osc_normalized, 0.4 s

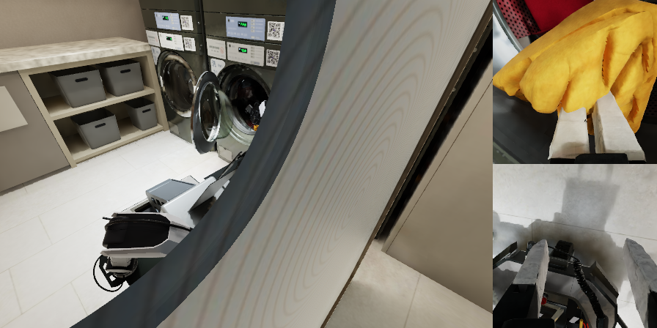R 270 -106 458, 23 22 -95, 14 -97 -19, 60. L -432 802 492, -45 81 -37, 41 56 72, 9. Camera 537 -355 1182, -56 59 -59, 72 69 0

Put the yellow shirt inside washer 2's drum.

[0.000, 0.000, 0.000, 0.000, 0.000, 0.000, -0.19, -0.006, 0.100, -0.087, 0.048, -0.014, -0.002, 1.00]
